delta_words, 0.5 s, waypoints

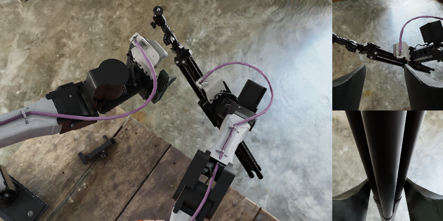R 144 1196 402, -41 71 57, 75 -9 66, 49. L -5 870 382, 73 29 62, 65 -1 -76, 58. Camera 1143, 0 95 31, 100 0 0

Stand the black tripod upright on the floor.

R left 7 up 7 away 32 tipaway 13 cw 4 tipleft 15 close 44 L right 54 down 1 away 23 tipaway 5 ccw 1 tipright 4 open 1
